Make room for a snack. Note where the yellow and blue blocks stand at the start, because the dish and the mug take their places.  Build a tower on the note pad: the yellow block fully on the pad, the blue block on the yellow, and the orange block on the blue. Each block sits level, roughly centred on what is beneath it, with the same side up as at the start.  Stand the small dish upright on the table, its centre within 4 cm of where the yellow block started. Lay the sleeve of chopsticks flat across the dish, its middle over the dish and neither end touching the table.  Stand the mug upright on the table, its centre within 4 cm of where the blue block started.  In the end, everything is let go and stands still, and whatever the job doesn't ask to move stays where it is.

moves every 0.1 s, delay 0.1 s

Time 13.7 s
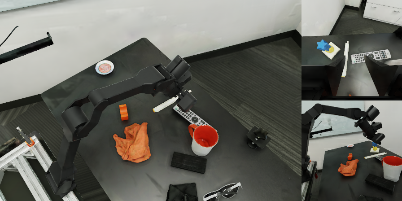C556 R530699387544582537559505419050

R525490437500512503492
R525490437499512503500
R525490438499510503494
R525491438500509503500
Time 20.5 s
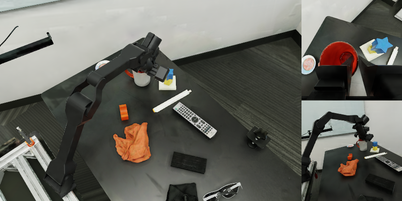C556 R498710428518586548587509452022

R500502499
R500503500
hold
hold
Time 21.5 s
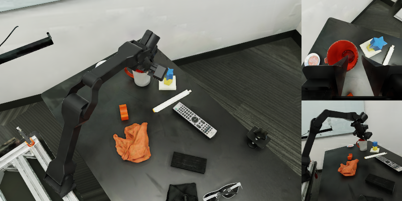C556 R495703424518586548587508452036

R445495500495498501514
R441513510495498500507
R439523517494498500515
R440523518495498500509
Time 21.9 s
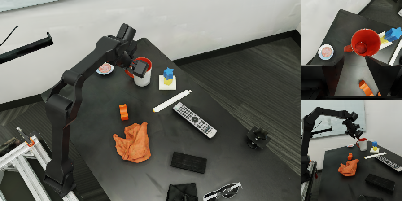C556 R474703426516589542589506454056

R441524518496498501514
R442526518496499501506
R447526519495498500514
R453526519495498500509
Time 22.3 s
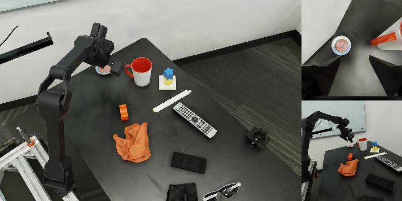C556 R450712433514592536590503456074

R472522516496499500510
R488518511497499500500
R498509506
R500502502
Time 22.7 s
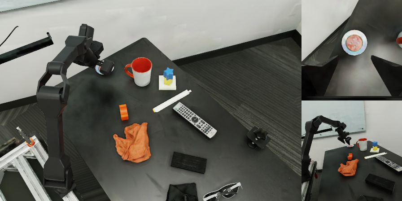C556 R439721438514594532591501458085

hold
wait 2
R502508504
R504517508
R505522511
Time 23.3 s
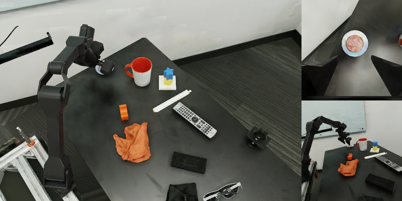C556 R440723439514594532591501458085

R506521512
R504514510
R502508508
R501503504500500500481
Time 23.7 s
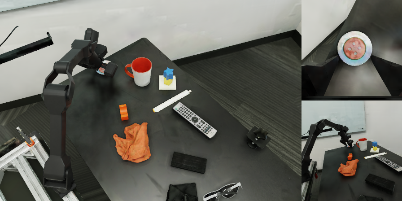C556 R442730443514594531591500458085

R501502501500500500481
R500501500500500500485
R500501499499500500487
R500502499499500500487
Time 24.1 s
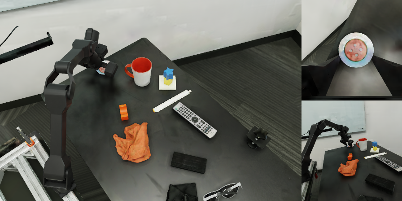C556 R442731444514594532591501458079

R500501500500500500487
hold
hold
hold
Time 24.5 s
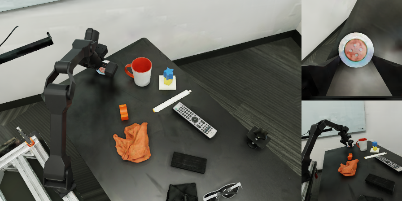C556 R442731444514594532591501458079

hold
R500484499
R500468498
R509461480501503500490
R517464462501507500490
R526482448500510500490
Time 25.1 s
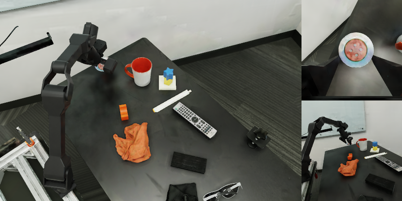C556 R444720439514594531590501456079

R529494443500512500490
R533501442500511500490
R537500444500511500490
R541499448501510499490
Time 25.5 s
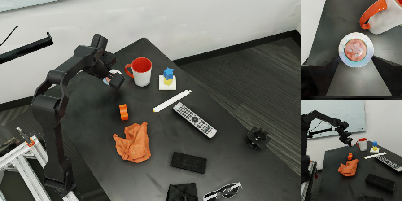C556 R456717416519594527582500442079

R542500448500509499490
R544499449500509500490
R544499450500509500490
R547499451500510499490
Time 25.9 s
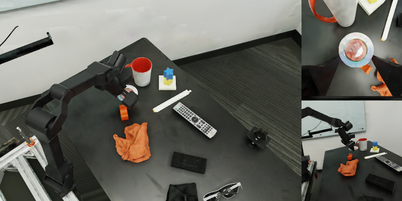C556 R473717395523594524573500432079

R548499453500510499490
R551499456501511499490
R552499458501511499490
R548507464500510499490
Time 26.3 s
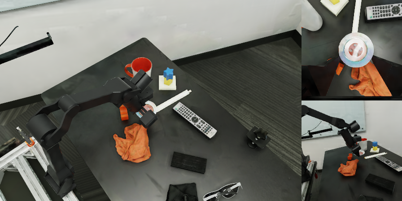C556 R493717376526594521562500422079

R543516469500509500490
R526520482500506500490
R512519493
R502511500
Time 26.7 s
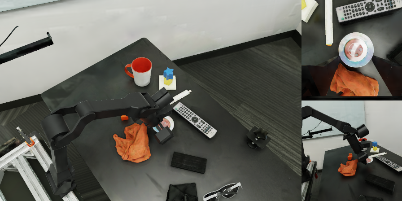C556 R507723365528594518553500416079

R501503500
hold
R501498500
R501498501
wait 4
R499508499
R499515499
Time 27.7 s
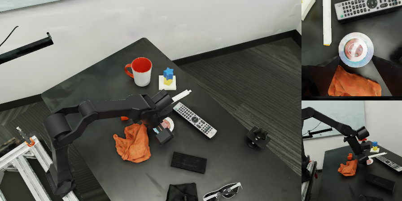C556 R507725365529594518554500416079

R499515500
R499511500
R499507500
R499505501
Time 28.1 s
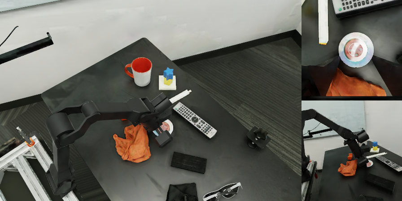C556 R507730365529594518554500416079

R500503501500500500514
R500501500500500500508
R499502500500500500506
hold
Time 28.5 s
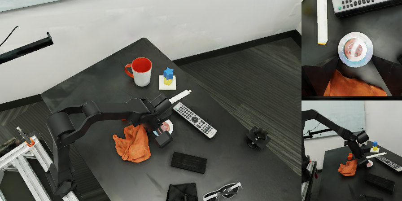C556 R507731365529594519554500416087

hold
hold
hold
hold
R491490495
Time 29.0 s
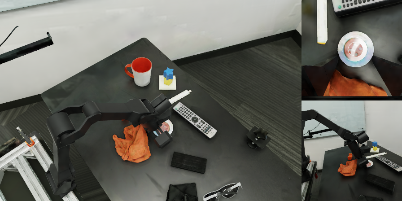C556 R507731365529594519554500416086

R483478492
R489471514500500503482
R500469537500500504482
R511473553500500504483
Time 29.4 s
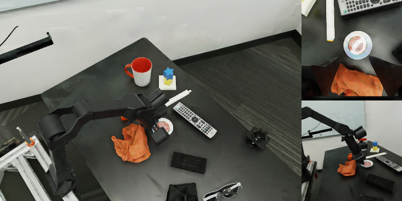C556 R503722368527595518554501416067

R517481556500500503495
R518490553500500503479
R517495547499500504493
R513504530499500503488
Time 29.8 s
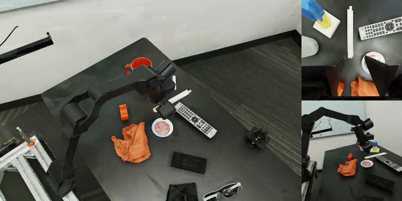C556 R510716390522596518554503416042

R509510516
R505508507
R502502503500500501505
hold
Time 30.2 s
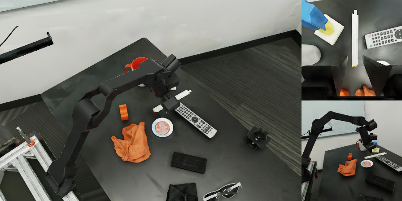C556 R513719396520596517553503416039

hold
hold
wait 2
R502514503
R506527505
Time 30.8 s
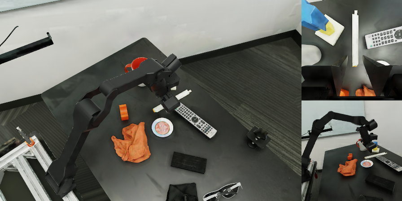C556 R513720396520597517553504416039

R506529505500499500500
R505521504
R504514503
R504512502
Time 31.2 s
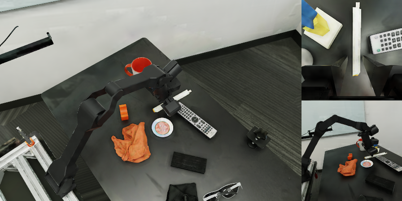C556 R515729398520597517554504416039

R502507501
R501503500
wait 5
R502501498500500499493
R503501496500500499493
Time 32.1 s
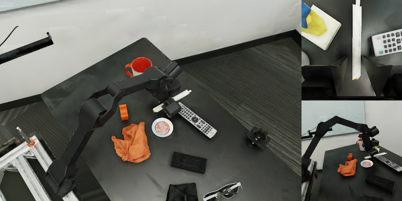C556 R516731398520596517554504416036

R502501496500500500491
R501502498500500500495
R501501498500500500486
R500501499500500500492
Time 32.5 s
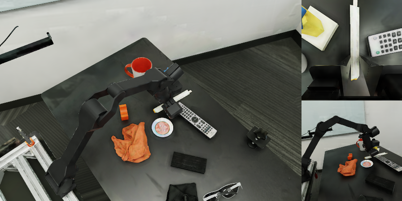C556 R517731397521596518554504416021

R501501499500500500493
R500502499499500500495
R500502499499500501495
R500501500500500500495
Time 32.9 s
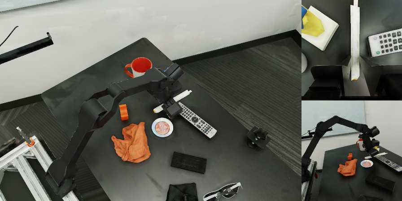C556 R517731397521596518554504416019

R500501500500500500505
hold
hold
hold
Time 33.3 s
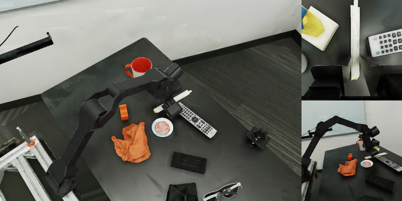C556 R517731397521596518554504416019

R500487499
R499474498
R497468487500492500500
R496470476500484499500
R493479460499476499500
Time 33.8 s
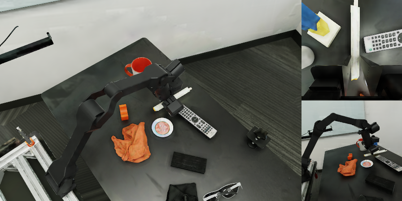C556 R516723393519596518559504420019

R491485451499472499500
R489492445499472500500
R490495444499473500500
R490503452499472499500
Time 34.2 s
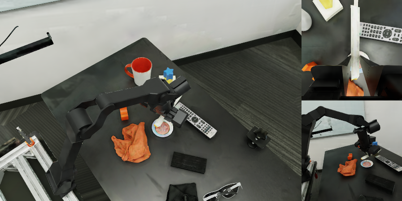C556 R513717373511597524584504447019

R492508460500470499500
R495513477500479500500
R498513490500489500500
R499508499
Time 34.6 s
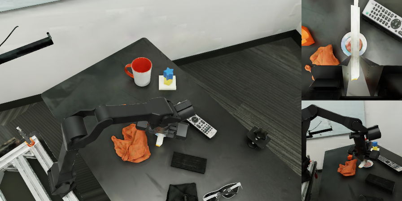C556 R510721359503596527597504477019

R500502499
hold
hold
hold
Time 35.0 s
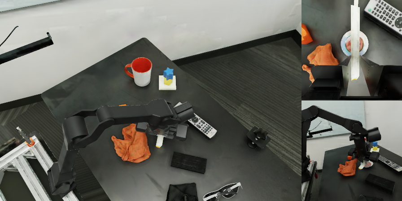C556 R510722359502596527598504479019

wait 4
R500507500
R500514500
R499515499
R500511500
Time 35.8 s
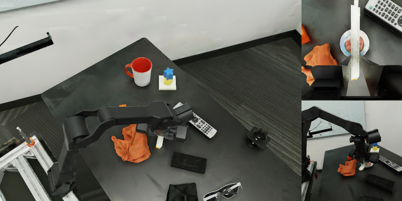C556 R509725359502596527598504479019

R500507500
R500505500
R499503500499500500523
R499502500499501500523
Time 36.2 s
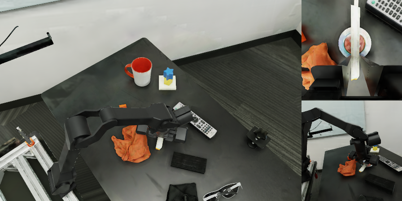C556 R510728359502596527598503479023

R499501500500500500514
hold
hold
hold
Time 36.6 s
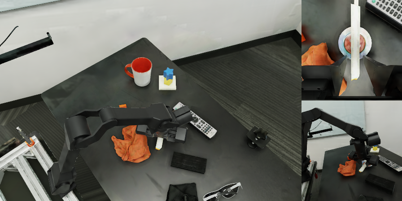C556 R509728359503596526598503478041

hold
R498487498
R496474495
R479469503506499498508
R462472513513499497508
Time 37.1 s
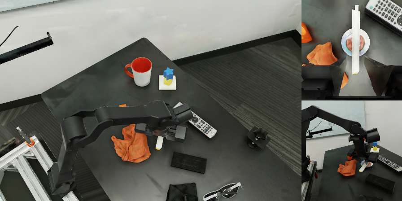C556 R507721358503596527598503478043

R451481523515498497510
R448489526514499497500
R447496528513499497509
R448498529513499497505
